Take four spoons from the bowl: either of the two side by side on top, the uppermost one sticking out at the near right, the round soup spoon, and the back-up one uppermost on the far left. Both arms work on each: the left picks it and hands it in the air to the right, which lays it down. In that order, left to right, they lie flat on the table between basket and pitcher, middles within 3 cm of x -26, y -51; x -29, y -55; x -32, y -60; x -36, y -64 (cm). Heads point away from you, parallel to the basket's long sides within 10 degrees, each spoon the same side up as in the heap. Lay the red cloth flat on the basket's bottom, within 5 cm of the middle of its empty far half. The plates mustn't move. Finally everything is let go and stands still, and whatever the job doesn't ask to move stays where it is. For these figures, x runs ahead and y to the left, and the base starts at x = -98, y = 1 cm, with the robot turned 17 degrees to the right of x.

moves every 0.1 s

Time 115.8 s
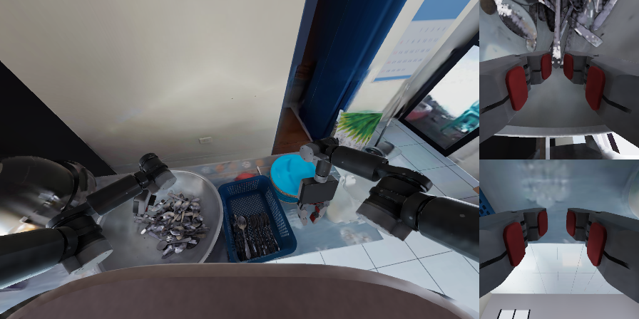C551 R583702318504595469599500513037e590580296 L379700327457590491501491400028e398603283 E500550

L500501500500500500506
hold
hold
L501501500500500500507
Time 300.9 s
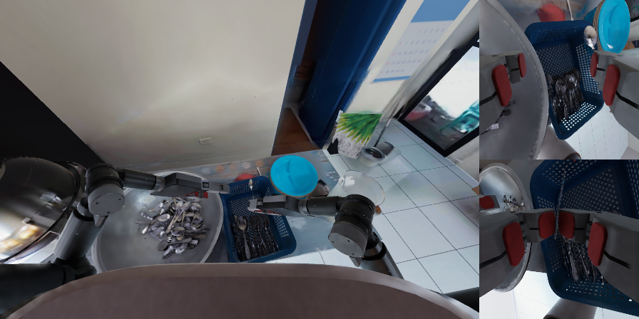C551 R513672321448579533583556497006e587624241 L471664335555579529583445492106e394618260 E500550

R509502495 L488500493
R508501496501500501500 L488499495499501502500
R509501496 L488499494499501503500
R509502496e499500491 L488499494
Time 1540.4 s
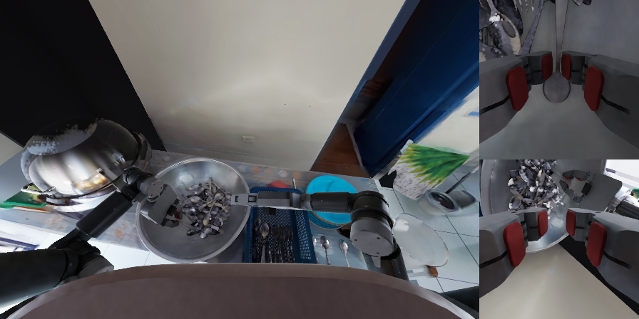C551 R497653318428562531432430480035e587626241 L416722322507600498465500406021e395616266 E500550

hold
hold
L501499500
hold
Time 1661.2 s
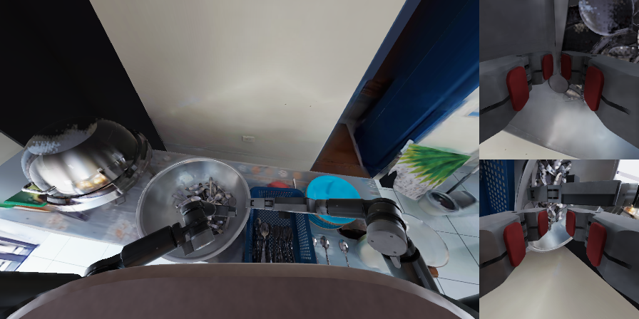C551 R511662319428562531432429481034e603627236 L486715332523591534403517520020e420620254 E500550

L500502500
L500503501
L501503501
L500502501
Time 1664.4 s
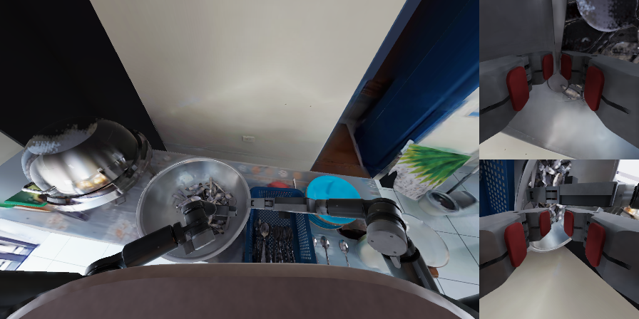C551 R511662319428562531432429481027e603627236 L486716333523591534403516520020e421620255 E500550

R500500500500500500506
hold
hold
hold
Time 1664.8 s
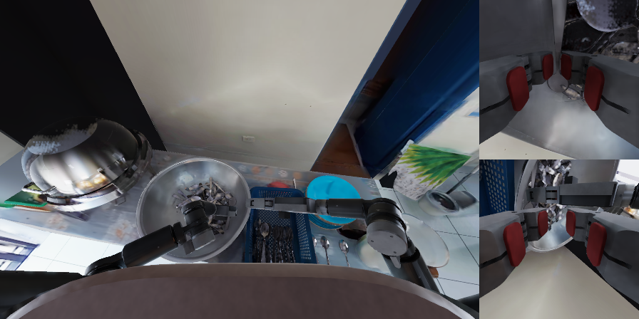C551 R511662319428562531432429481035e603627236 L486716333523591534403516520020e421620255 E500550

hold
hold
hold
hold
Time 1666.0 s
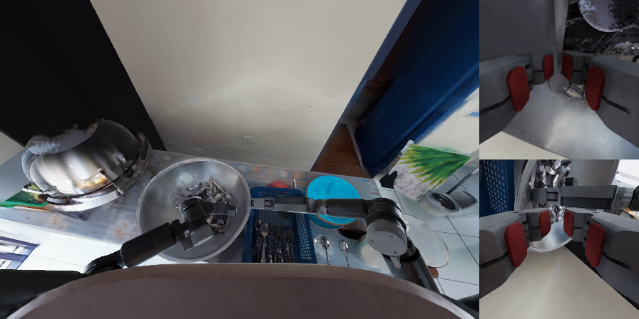C551 R511662319428562531432429481031e603627236 L487716333526591532404520520020e419620256 E500550

R500500500500500500506 L502499500497500496500
L502499500496500496500
L503499501496501495500
R500500500500500500505 L502499501498500497500
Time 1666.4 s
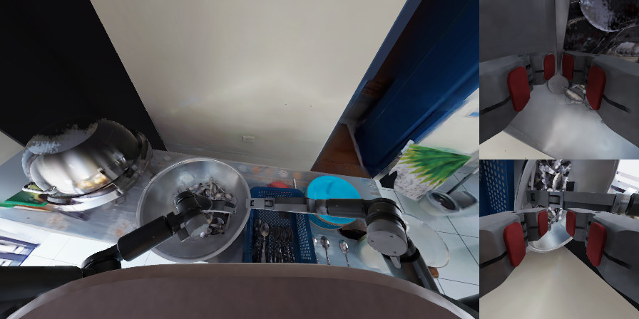C551 R511662319428562531432429481034e603627236 L487716333531591527405526520019e417619258 E500550

L501499501499500497500
L504499500497501496500e490498509
L501500501498500497500e491497509
L501498502499501497500
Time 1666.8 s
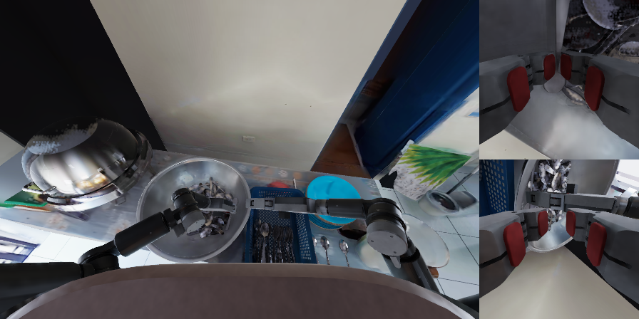C551 R511662319428562531432429481032e603627236 L488716333535590524407531520020e415618261 E500550

L502499500497501496505
L502499501498500498500
R500500500500500500506 L502498501498500497500
L504498500497501496500
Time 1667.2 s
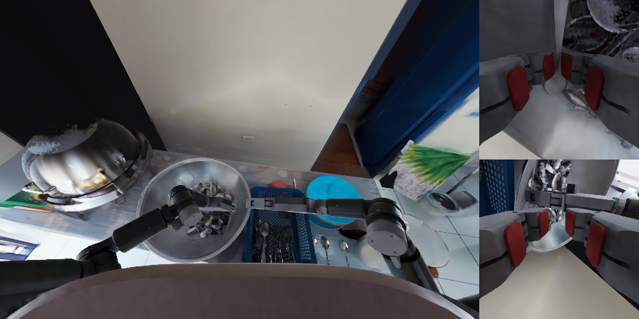C551 R511662319428562531432429481029e603627236 L489717332539590520408535519020e413618262 E500550

L501499502498500497500
R500500500500500500507 L501498502
hold
hold
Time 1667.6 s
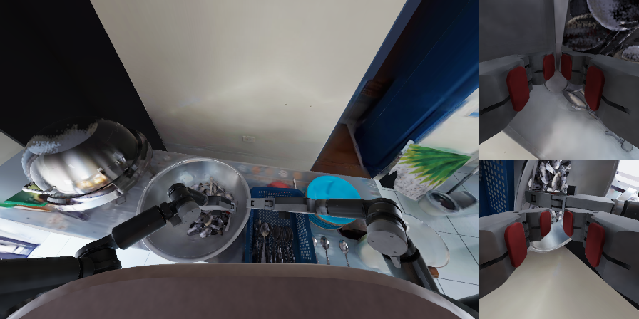C551 R511662319428562531432429481026e603627236 L489717333540590519409537518019e413617263 E500550

R500500500500500500506
hold
hold
R500500500500500500505
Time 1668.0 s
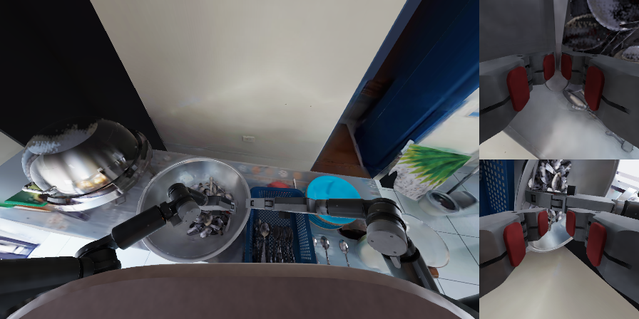C551 R511662319428562531432429481034e603627236 L489716333540589519409537518019e413617264 E500550

R500500500
hold
hold
R500500500500500500505
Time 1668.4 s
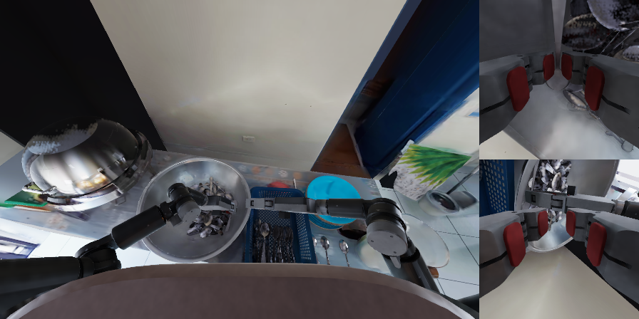C551 R511662319428562531432429481034e603627236 L489716333540589519409537518020e413617264 E500550

hold
L500500499500500500505
R501501500500500500505 L500501499
hold
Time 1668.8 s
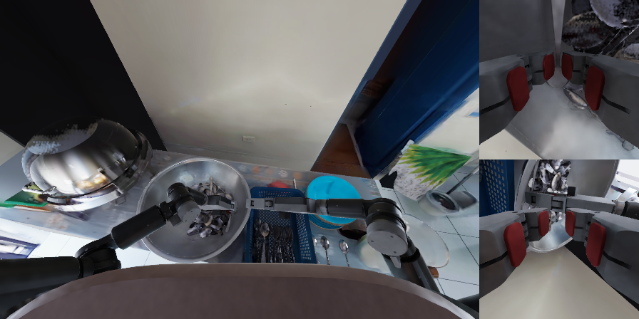C551 R511662319428562531432429481029e603627236 L489716333541589520409537518019e413617264 E500550

hold
R500500500500500500507 L500500500500500500505
hold
hold
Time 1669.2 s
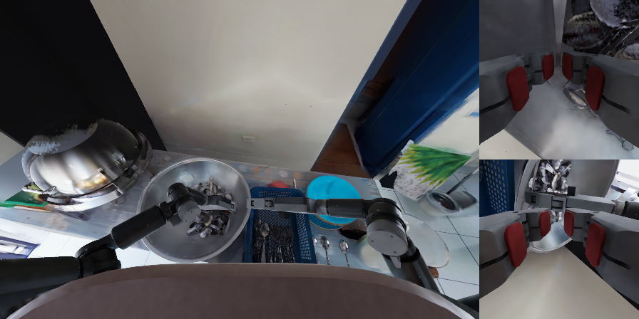C551 R511663319428562531432429481031e603627236 L489716333541589520409537518019e413617264 E500550

R500500500500500500505
hold
hold
R500500500500500500505
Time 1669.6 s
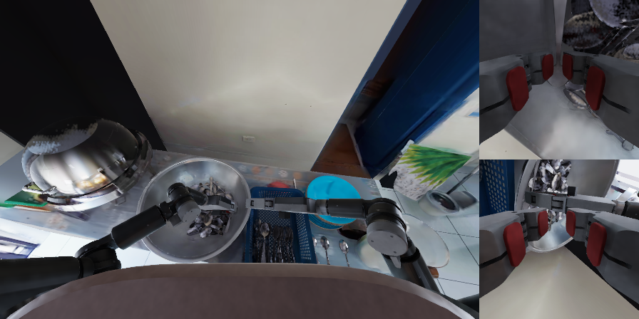C551 R511663319428562531432429481034e603627236 L489716333541589520409537518020e413617264 E500550

hold
hold
R500500500500500500505
hold
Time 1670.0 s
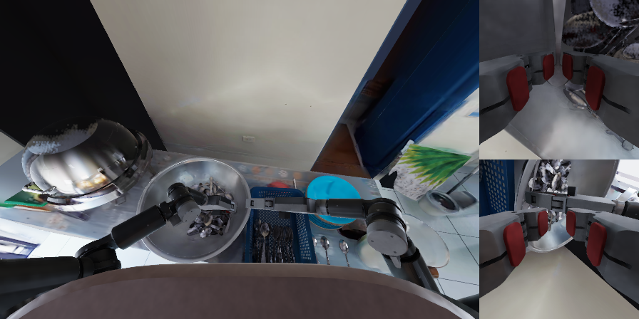C551 R511663319428562531432429481031e603627236 L489716333541589520409537519019e413617264 E500550

L501501500
L501502500
hold
L501501501
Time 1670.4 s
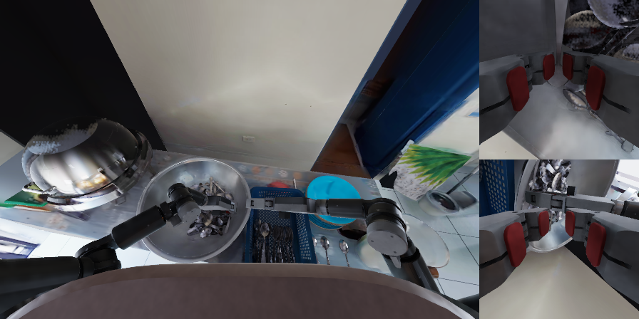C551 R511663319428562531432429481030e603627236 L489717333540589520409537519020e413617264 E500550

L501501501
R500500500500500500506 L501501500
L500500500
hold
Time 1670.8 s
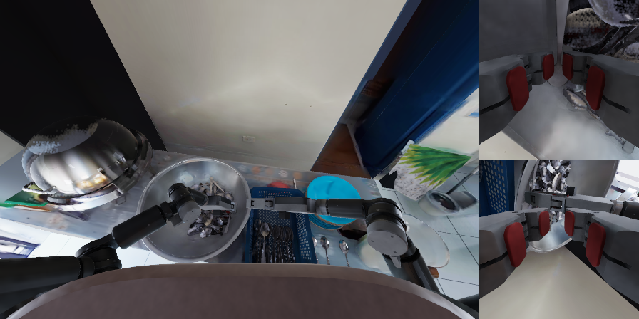C551 R511663319428562531432429481032e603627236 L489717333540589520409537518020e413617264 E500550

R500500500500500500505
L500500500
L500498500
R500500500500500500506
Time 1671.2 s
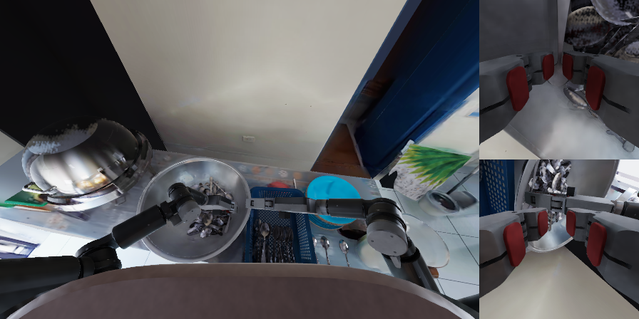C551 R511663319428562531432429481035e603627236 L489716333541589520409537519020e413617264 E500550

hold
hold
hold
hold
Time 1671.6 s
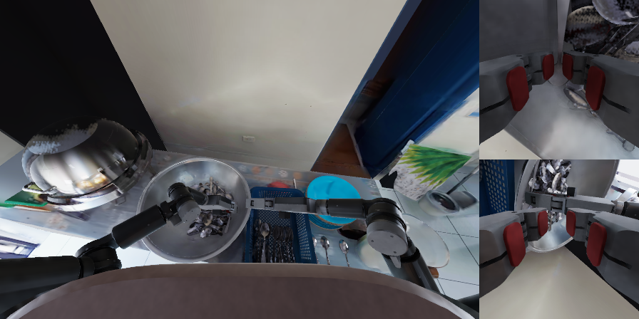C551 R511663319428562531432429481032e603627236 L489716334541589520409537519020e413617264 E500550

hold
hold
hold
hold
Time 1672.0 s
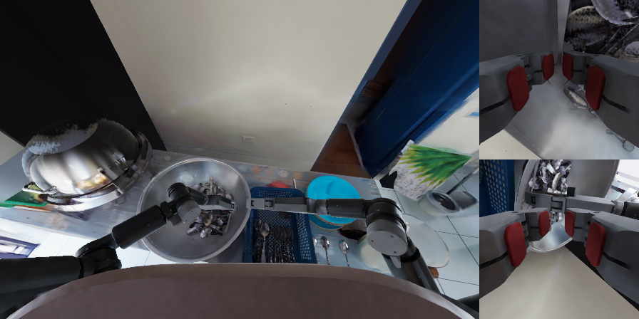C551 R511663319428562531432429481030e603627236 L489716334541589520409537519020e413617264 E500550

hold
R500500500500500500505
hold
hold
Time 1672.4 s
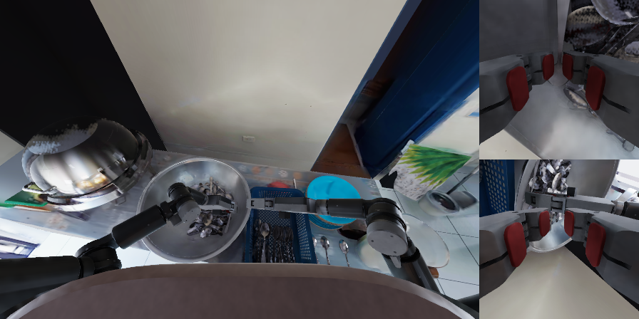C551 R511663319428562531432429481029e603627236 L489716334541589520409537519020e413617264 E500550

R500501500500500500506
hold
hold
R500500500500500500507
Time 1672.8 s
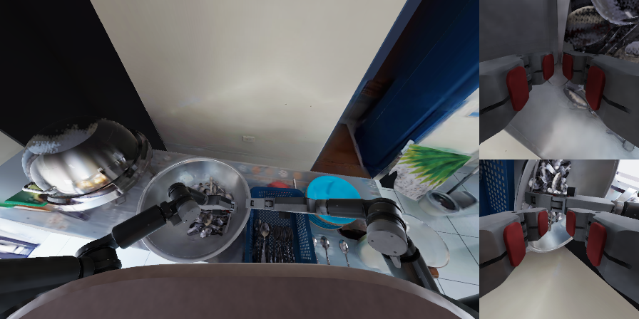C551 R511663319428562531432429481034e603627236 L489716334541589520409537519020e413617264 E500550

hold
hold
hold
hold
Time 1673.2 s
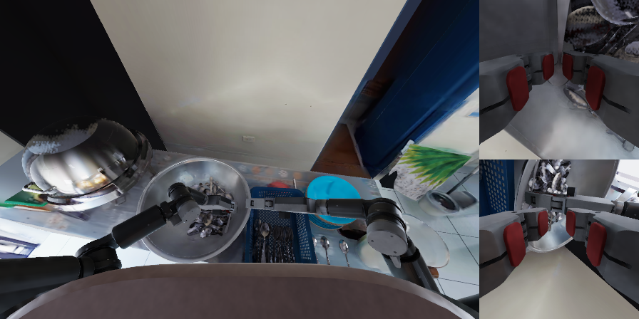C551 R511663319428562531432429481031e603627236 L489716334541589520409537519020e413617264 E500550

hold
hold
hold
hold
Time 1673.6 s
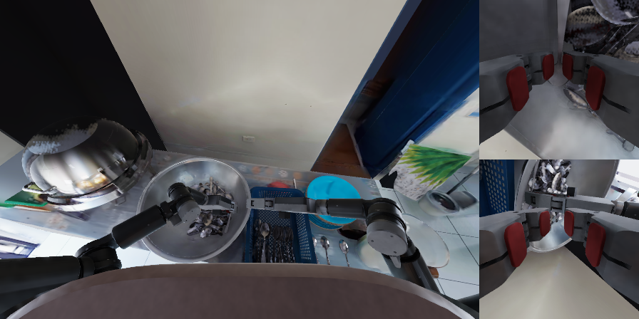C551 R511663319428562531432429481030e603627236 L489716334541589520409537519020e413617264 E500550

hold
hold
hold
hold
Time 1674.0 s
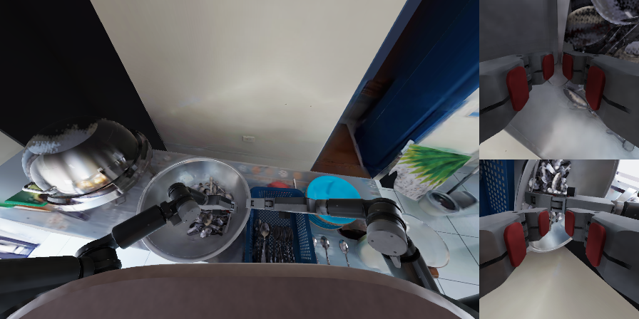C551 R511663319428562531432429481030e603627236 L489716334541589520409537519020e413617264 E500550

R500500500500500500505
hold
hold
R500500500500500500505
